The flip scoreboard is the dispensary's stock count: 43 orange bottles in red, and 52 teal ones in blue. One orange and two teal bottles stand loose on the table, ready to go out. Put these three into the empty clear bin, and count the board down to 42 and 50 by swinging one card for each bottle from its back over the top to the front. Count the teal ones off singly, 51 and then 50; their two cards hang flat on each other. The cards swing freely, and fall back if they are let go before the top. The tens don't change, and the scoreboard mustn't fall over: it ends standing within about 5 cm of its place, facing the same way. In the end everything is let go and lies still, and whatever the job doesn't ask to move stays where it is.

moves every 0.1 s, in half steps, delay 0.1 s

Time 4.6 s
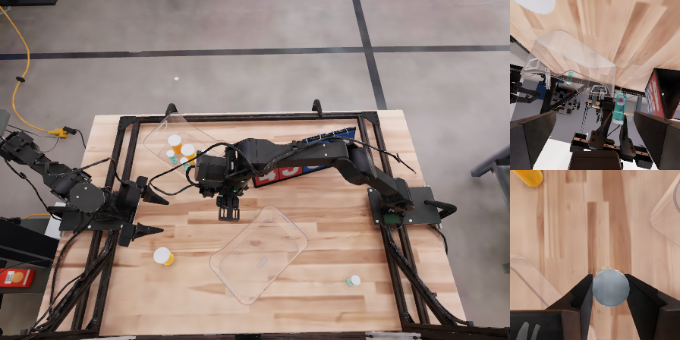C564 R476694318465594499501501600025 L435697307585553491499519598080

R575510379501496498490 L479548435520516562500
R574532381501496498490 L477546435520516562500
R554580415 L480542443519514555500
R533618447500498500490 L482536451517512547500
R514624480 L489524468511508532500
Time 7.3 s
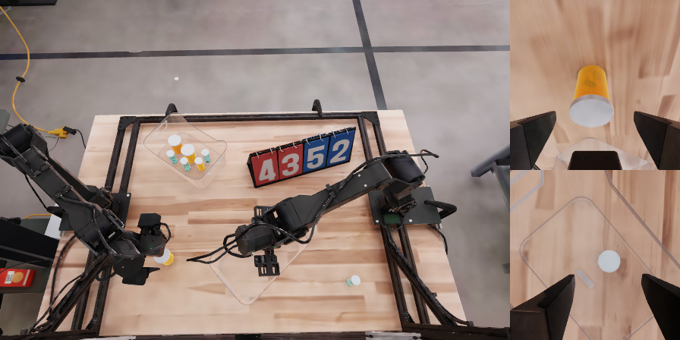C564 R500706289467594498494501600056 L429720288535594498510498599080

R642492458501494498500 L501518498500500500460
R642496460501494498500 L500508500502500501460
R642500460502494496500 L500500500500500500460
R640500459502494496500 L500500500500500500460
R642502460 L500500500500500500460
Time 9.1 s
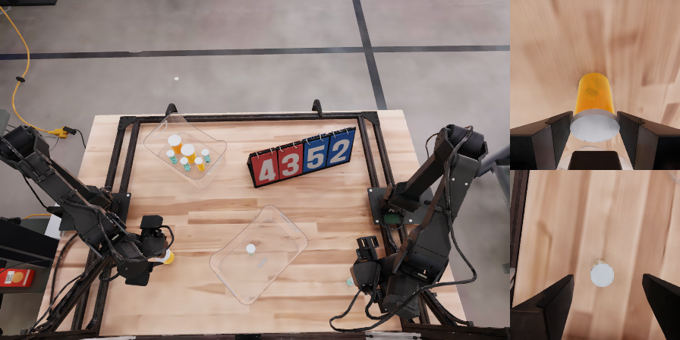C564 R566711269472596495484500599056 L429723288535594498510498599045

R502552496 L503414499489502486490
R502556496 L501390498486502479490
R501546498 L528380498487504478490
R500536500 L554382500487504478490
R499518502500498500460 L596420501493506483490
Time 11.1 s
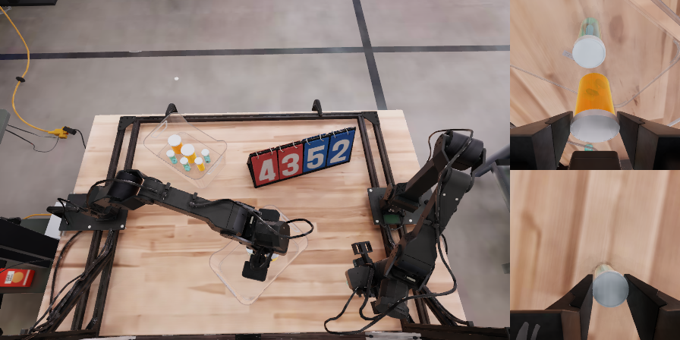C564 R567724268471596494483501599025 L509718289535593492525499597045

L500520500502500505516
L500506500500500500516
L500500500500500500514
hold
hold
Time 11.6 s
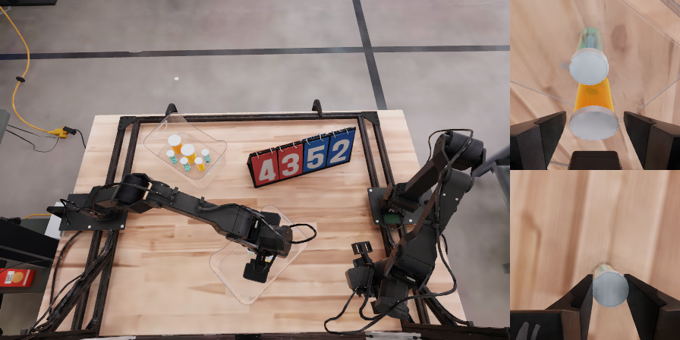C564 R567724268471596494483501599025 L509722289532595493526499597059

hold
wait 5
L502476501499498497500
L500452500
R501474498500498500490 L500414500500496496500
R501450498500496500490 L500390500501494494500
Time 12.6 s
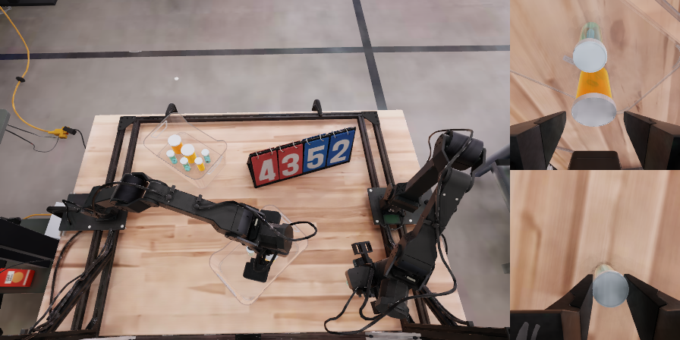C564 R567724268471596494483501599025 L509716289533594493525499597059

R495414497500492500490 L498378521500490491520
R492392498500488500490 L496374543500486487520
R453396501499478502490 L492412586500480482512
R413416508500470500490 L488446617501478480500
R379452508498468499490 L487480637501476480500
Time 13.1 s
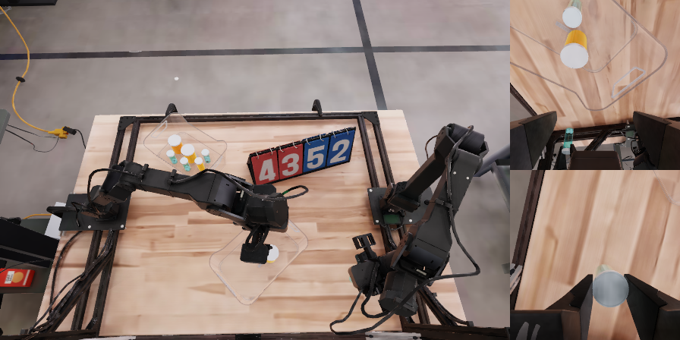C564 R560703269472596492472500596025 L508690300544590497513496599079

R368478507498470499490 L486494639501478480500
R365496510499470502490 L485498636499478479500
R363496509499468502490 L484500638499478479500
R363496509499470502490 L485498636499478479500
R364496507497470501490 L485500636501478480500
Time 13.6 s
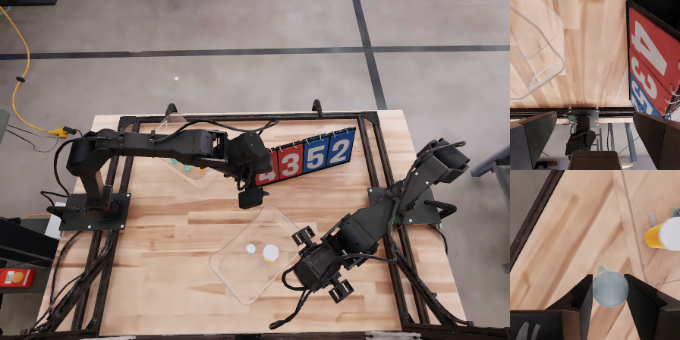C564 R527700272477596485447501585025 L505688335558581508492496600079

R366500508497470501490 L487506628501478480500
R365504510500468500490 L489512615500478478500
R382536507500468500490 L492526568500482482500
R401568506499468502490 L496536529501484485500
R445590503500478500490 L499526502499492493500
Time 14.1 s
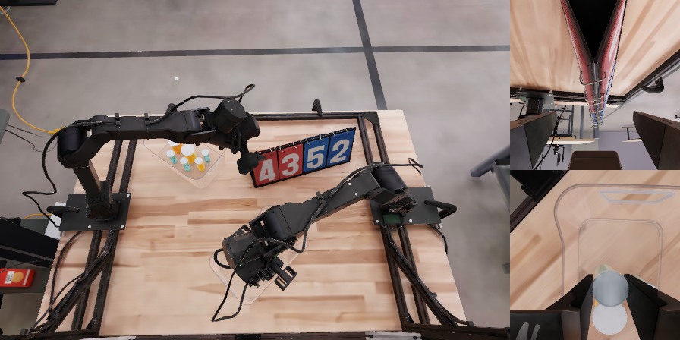C564 R496705275483596478427502568025 L502692361569570520474498597079

R480590499499484502490 L500508500
R499570497499492502490
R499548497499494502490
R499518497499496502514
R499504497500498500514
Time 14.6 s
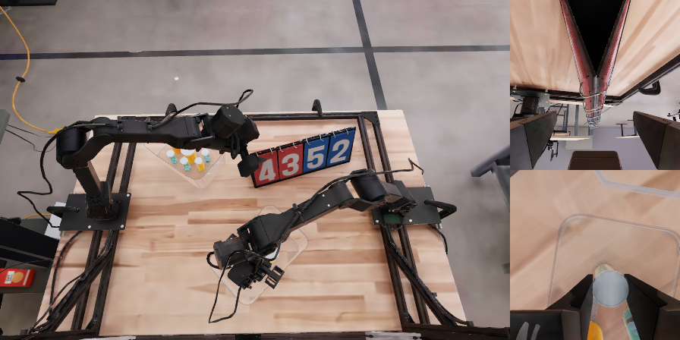C564 R492723275485596476420502560025 L502694361570569522471499596079

R498500499500500500513
R496498498
hold
R498496499
hold
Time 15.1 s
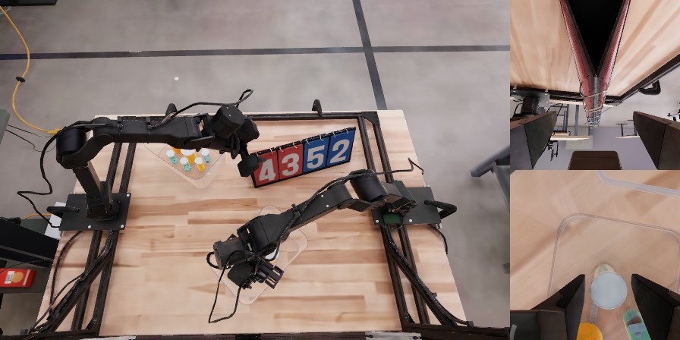C564 R491724275485596476420503560038 L502694361570568522471499596079

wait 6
R500474500499502502500 L500522500
R500450500 L500542500
R499410502496504507500 L498560499
R501386503495504509500 L498564499
R521382529496510512461 L500554500
R544392556497514510461 L500544500
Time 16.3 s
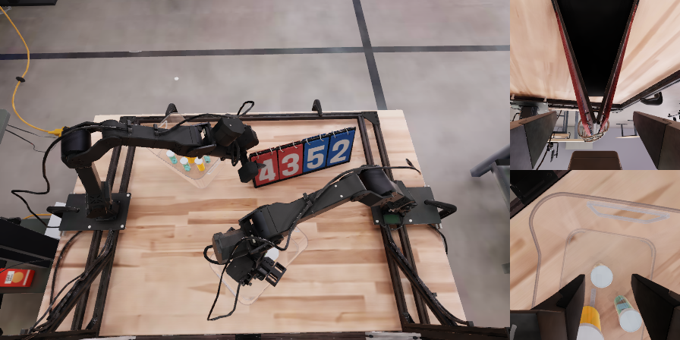C564 R492705276479594474421500562032 L501705361570568522471499596079

R567434585497520505474 L500522500500500500460
R581466602498520504494 L498510499500500500460
R588488610499522502500 L498502499500500500460
R588488610499522502500 L500502500500500500460
R590490611501520503500 L500502500500500500460
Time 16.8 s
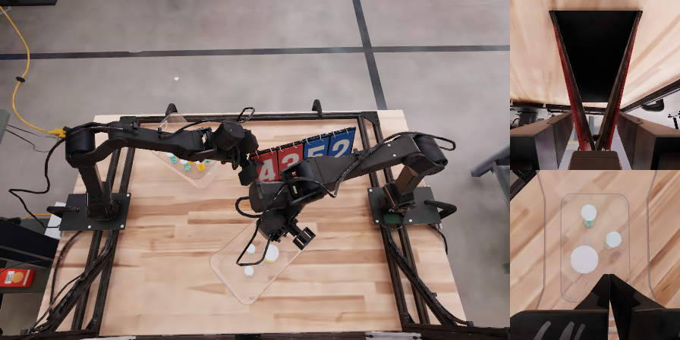C564 R510691298471593477434497575000 L501709361570568522471499596042

R590492611501520503500 L500502500500500500460
R590490611499520502500 L500502500500500500460
R590490611499522502500
R589490608499520502500
R589492608499520502500
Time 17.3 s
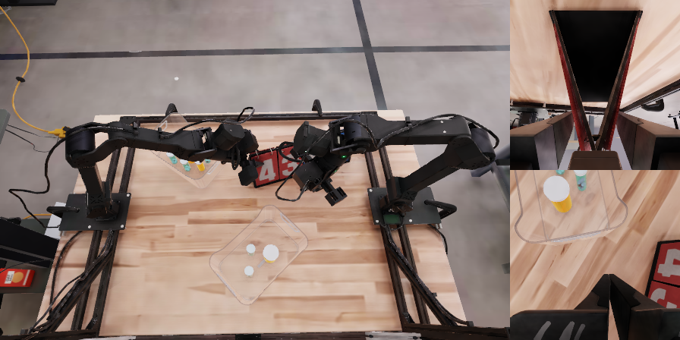C564 R532687326465592483449496586000 L501709361570568522471499596042

R589490608499520502500
R591490609499520502500
R591490609499520502500
R589490608499520502500
R588490610501520503500
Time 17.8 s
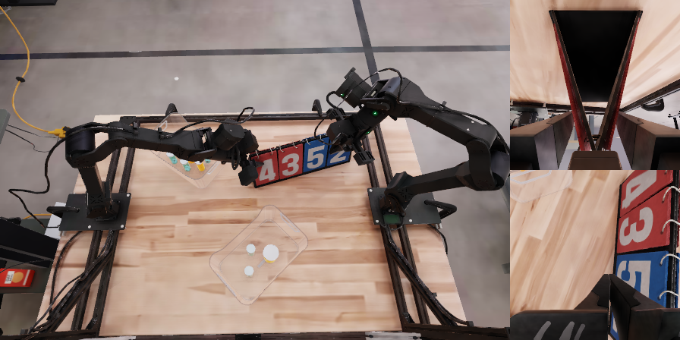C564 R555685353460591489465496594000 L501709361570568522471499596042

R588490610501522503500
R588492610499520502500
R587492607498518504500
R571516599498500508500
R556540589498482513500
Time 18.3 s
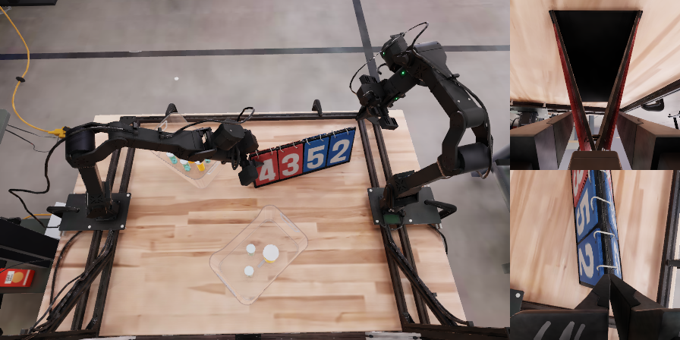C564 R576683380456590495481496598000 L501709361570568522471499596042

R526566563496460516500
R508580542497446519500
R490580520493446519500
R486572511491454518500
R481556502489466512500
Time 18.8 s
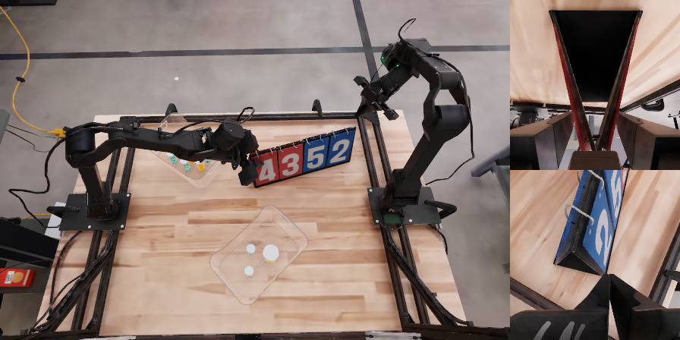C564 R581701393449582474448494585000 L501709361570568522471499596042

R482544495489474508500
R488520496494486504500
R496506498
hold
hold
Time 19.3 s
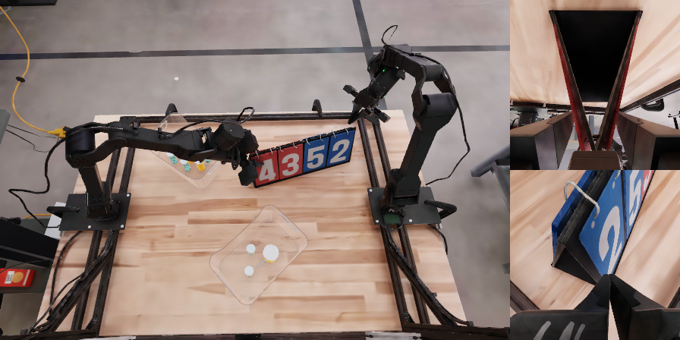C564 R578708392450577461436496576000 L501709361570568522471499596042

hold
R499504488498500504500
R495506475495500506500
R497506471495500506500
R501504480497500505500
R503504486497500505500
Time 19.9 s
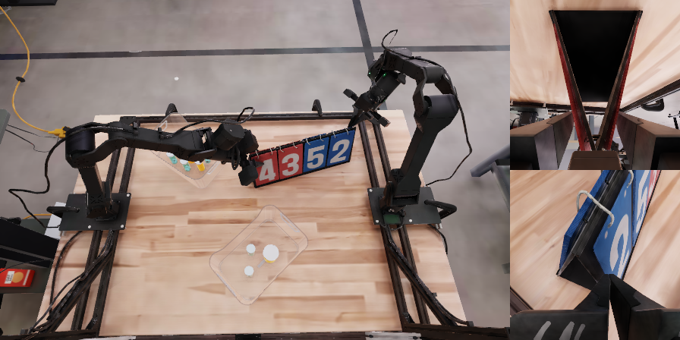C564 R577709388447574459436497577000 L501709361570568522471499596042

R502504487
R494502490
R488500492
R489500495
R492500498
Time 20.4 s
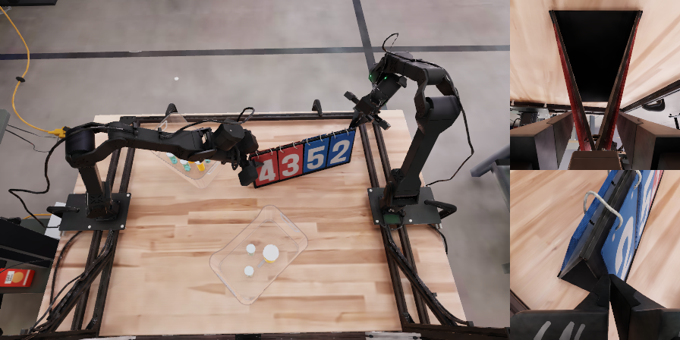C564 R577710387446574459436496577000 L501709360570568521471499596042

R493498501490518506500
R494498504484536510500
R494498504481546515500
R493498505483546516500
R493498505484544519500
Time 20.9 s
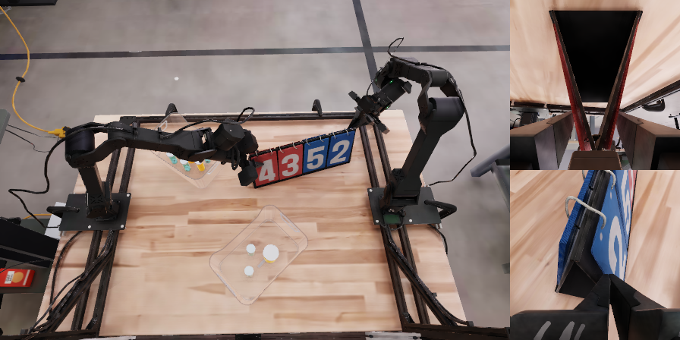C564 R577710387433567467456501590000 L501709360570568521471499596042

R494498504484544519500
R493498505485544517500
R491498504487544516500
R492500507487544513500
R491502509487544513500
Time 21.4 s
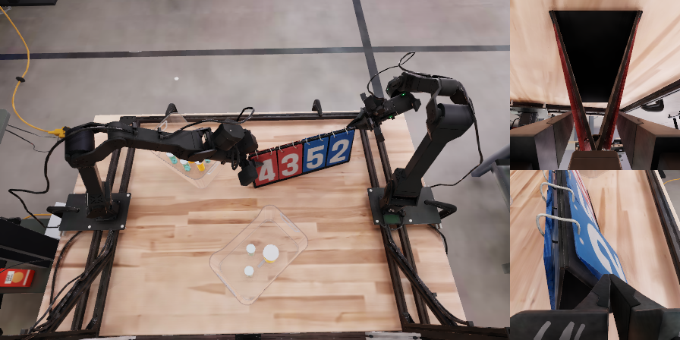C564 R576710389417554490493508599000 L501709361570568522471499596042

R487502512491526509500
R484502514496508504500
R487500507
R493500501
R496500496
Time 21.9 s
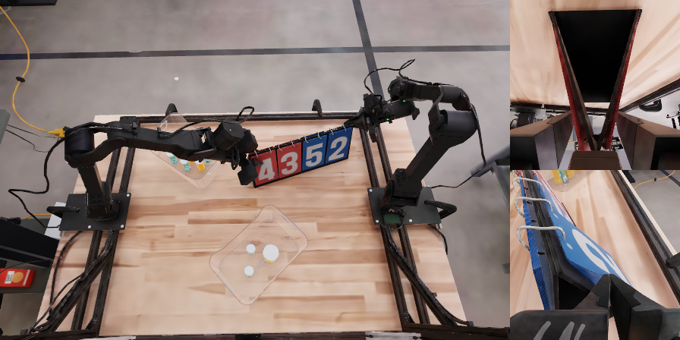C564 R575710392414551502510512599000 L501709361569568522470499595042

R496498496
R494498495
R494500495
R496500496
R496498496
R494498495
R493496501499494506500
R492494507499490511500
R490488511496494516500
R492484512495502520500
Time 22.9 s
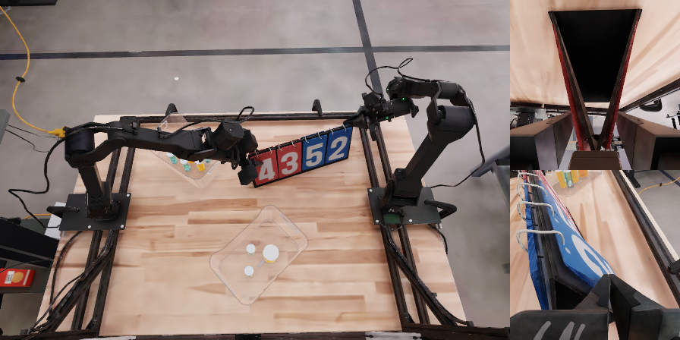C564 R573709393411546498505514599000 L501709361570568522470499595042

R497482514494504517500
R497476514495502515500
R496472512494500512500
R495472509495498511500
R499470506497498505500
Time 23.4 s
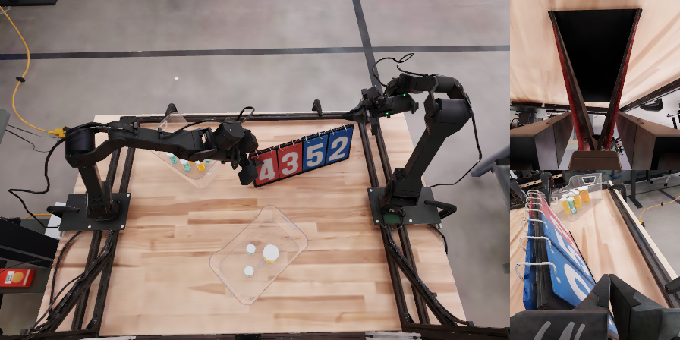C564 R572704396406534497504520598000 L501709361570568522470499596042

R499470502500496500500
R501472498
R503474495499496497500
R502484496
R501494498
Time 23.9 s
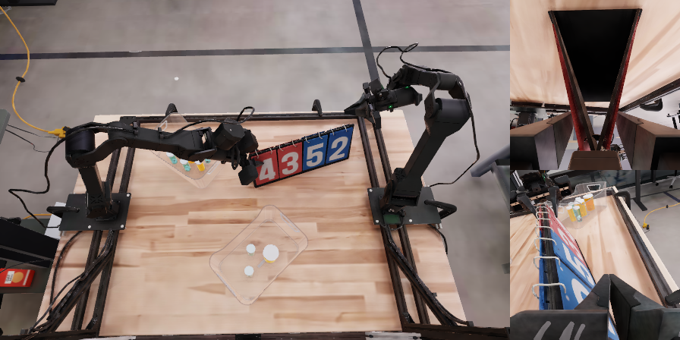C564 R572698396406533494501521598000 L501709361570568522470499596042

hold
hold
hold
hold
R503512495510480489500
R508522493522462478500
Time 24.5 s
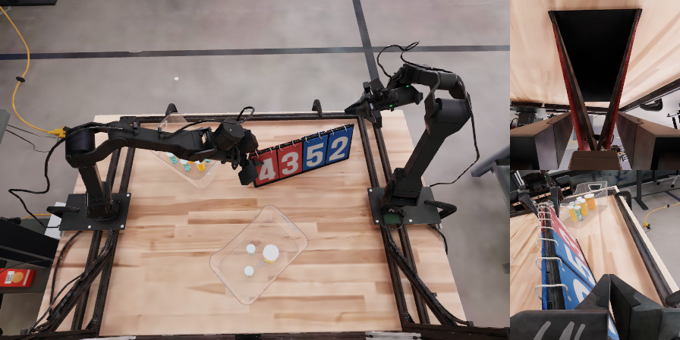C564 R572698396406534492500520598000 L501709361570568522470499596042

R511526492531452471500
R511528492529454470500
R510528494526454471500
R510528494528454472500
R512528495528454472500
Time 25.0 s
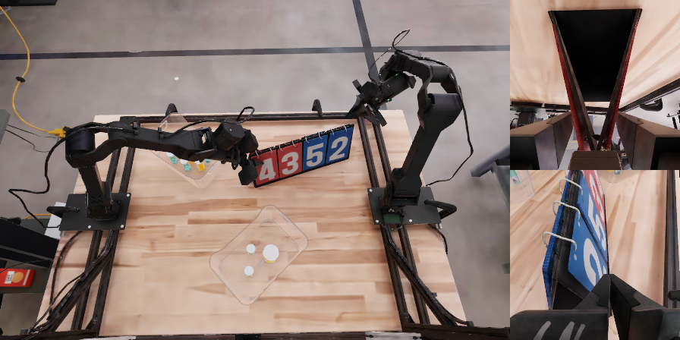C564 R575704394426560470464502593000 L501709361570568522470499596042

R512526495528454472500
R508518488519460480500
R504510484510466489500
R502504483504482497500
R503504486500494500500
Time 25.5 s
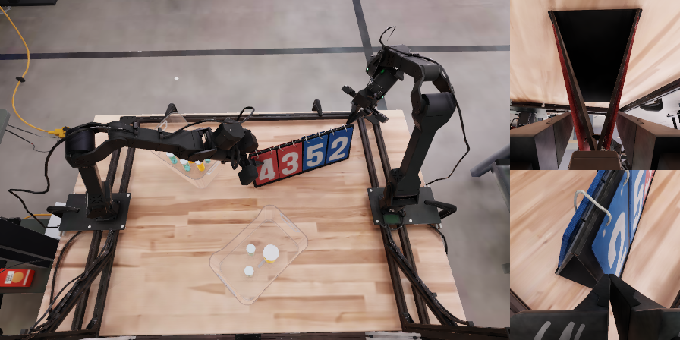C564 R576708392449576460434496575000 L501709361570568522470499596042

R501504489
R502502492
R500500496
hold
hold
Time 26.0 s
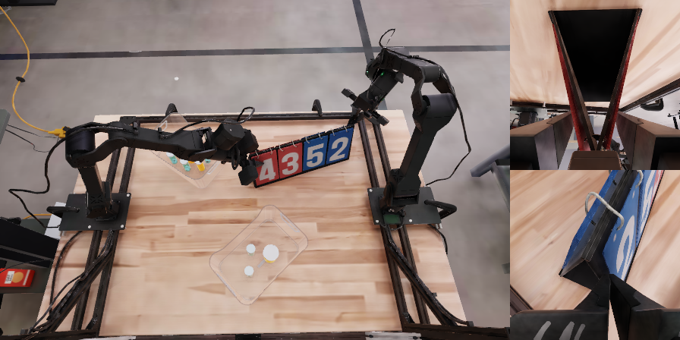C564 R577709390449576459434496575000 L501709361570568522471499596042

hold
R496500498
R495500497
R495500497
R495500497
R495498502494518504500
R496498504487536507500
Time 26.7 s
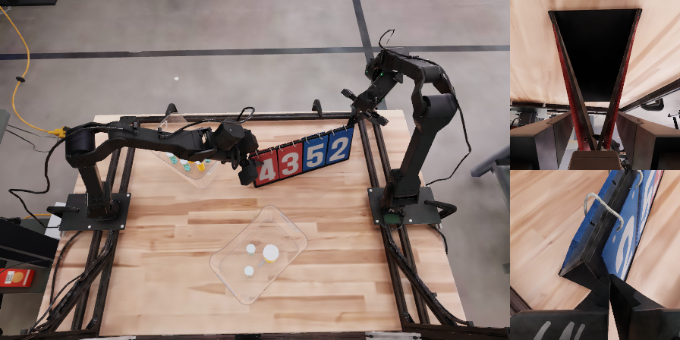C564 R576709390449576460435496576000 L501709361570568522471499596042

R496498504483546512500
R496496504484546514500
R496496504485546517500
R495496506484546519500
R495498506484544519500
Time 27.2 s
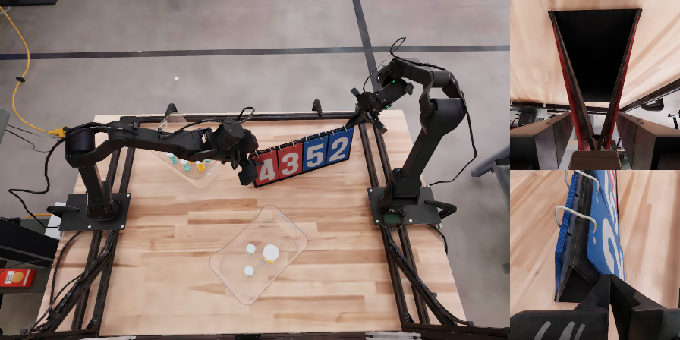C564 R576709390429565474468503595000 L501709361570568522471499596042

R495498506484544519500
R493498505486544520500
R492498507486544522500
R494498504491526513500
R501500503498508504500
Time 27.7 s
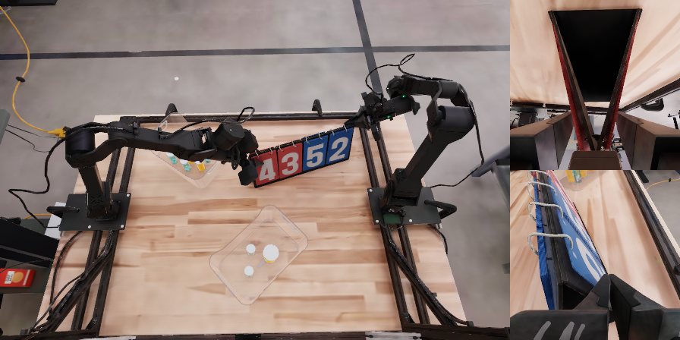C564 R575709391413550496504513599000 L501709361570568522471499596042

hold
hold
hold
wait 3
R501498498513472496500
R504498497530442490500
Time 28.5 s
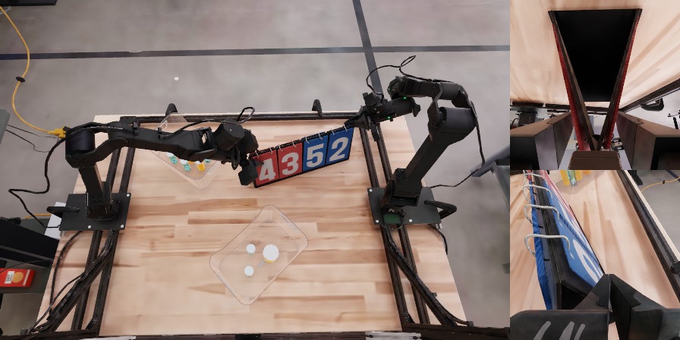C564 R575709392413550496503512599000 L501709361570568522471499596042

R507496499541428489500
R508498497539428489500
R508498497538428488500
R508500497539428486500
R506502492524456492500
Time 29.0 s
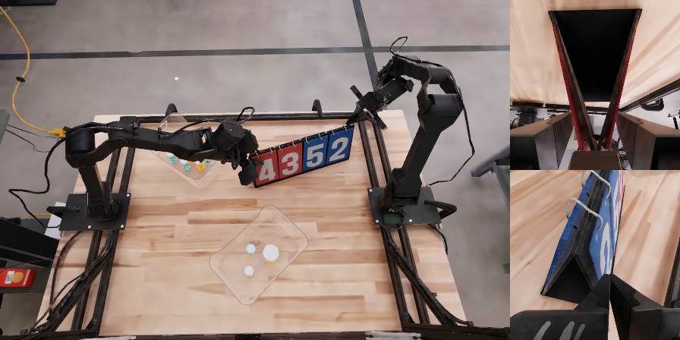C564 R576708392431564466445484582000 L501709361570568522471499596042

R504504488508486497500
R502504487
R503502490
R499502493
R496500496
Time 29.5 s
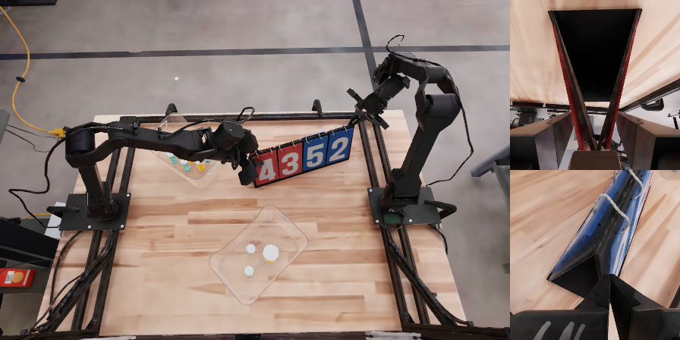C564 R577709389437568462435480573000 L501709361570568522471499596042

R493502496
R493500496
R495500497
R497500496
R496500498
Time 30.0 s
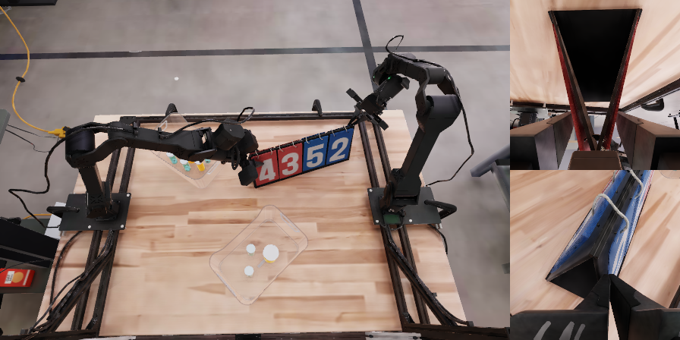C564 R576709389437569463435480573000 L501709361570568522471499596042

R496500498
R497500496
R497500496
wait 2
R496498500475524487500
R496496503451550473500
R496496503438564467500
R496494503438566467500
R495494502446558473500
R494492504453552478500
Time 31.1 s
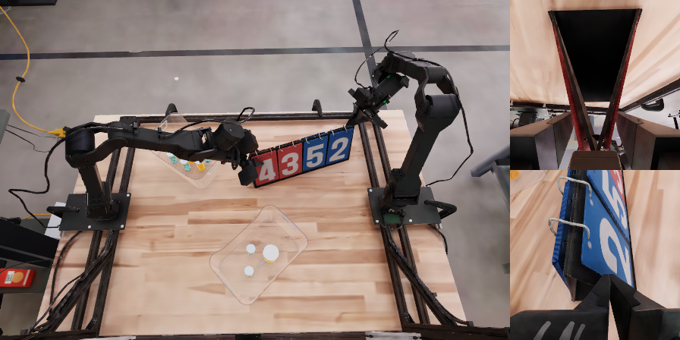C564 R576708389437568462474527593000 L501709361570568522471499596042

R496498507479536496500
R496498507502526510500
R494500508516520522500
R494502508520518523500
R494504508523518525500
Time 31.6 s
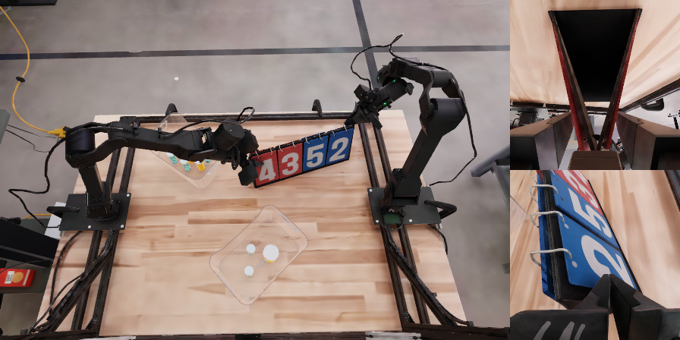C564 R574707391425562475498535594000 L501709361570568522471499596042

R493506510525516526500
R492506512527516523500
R492506512527514518500
R495504506515508510500
R499502502504504504500
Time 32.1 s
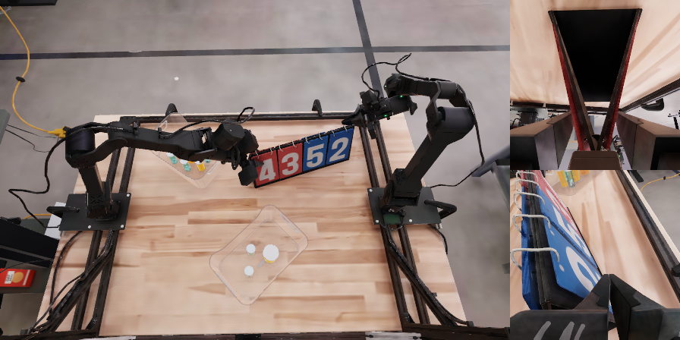C564 R572709393413550498506515599000 L501709361570568522471499596042

hold
hold
hold
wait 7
R504498496510476485500
R511498492519454471500
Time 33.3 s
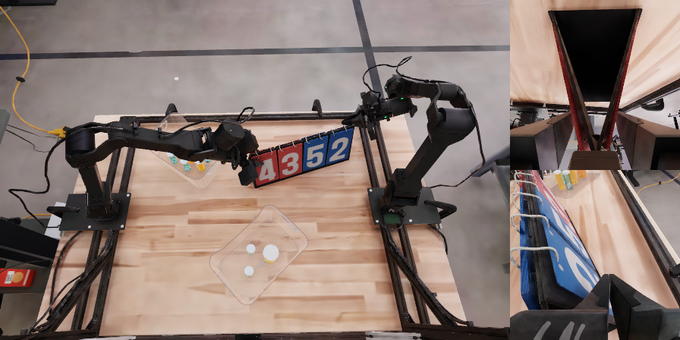C564 R572709393413549498506514599000 L501709361570568522471499596042

R516496490524442465500
R518498491523444467500
R517496493523446467500
R516498490523444464500
R512500490515466479500
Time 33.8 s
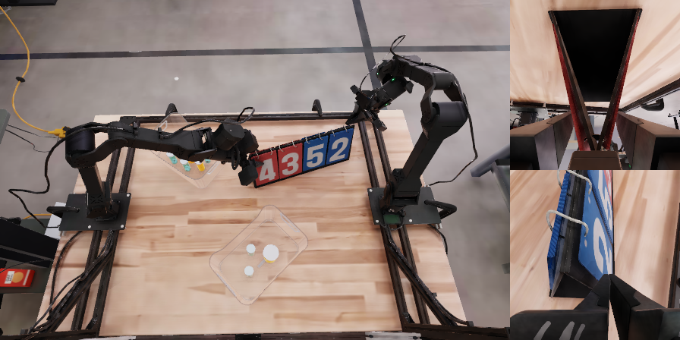C564 R576708391438574474461499592000 L501709361570568522471499596042

R506502488505490494500
R504504488
R501504489
R497502492
R495500497
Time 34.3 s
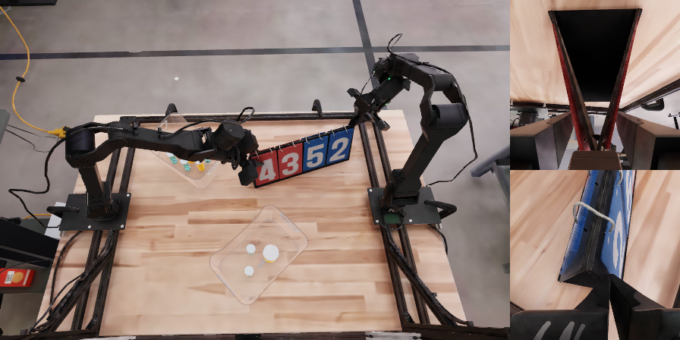C564 R577708389445579472452497588000 L501709361570568522471499596042

R494500499
R494500499
R494500499
R494498504
R495498502
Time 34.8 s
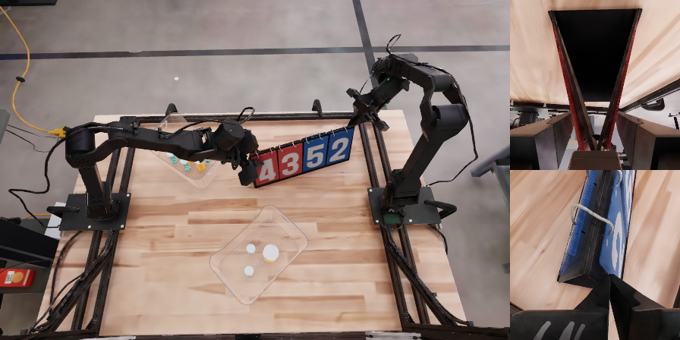C564 R577708389446580473452497588000 L501709361570568522471499596042

R495498502
hold
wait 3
R498500499490512497500
R498500499481524493500
R497498501485518495500
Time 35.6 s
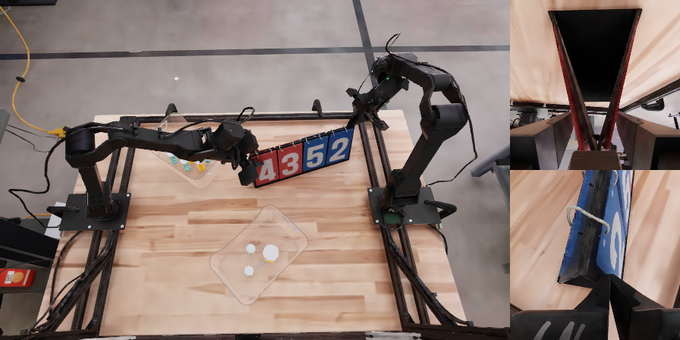C564 R576708389446580472456502590000 L501709361570568522471499596042

R496498503494506499500
R496498503
R496496504
R496496504
hold
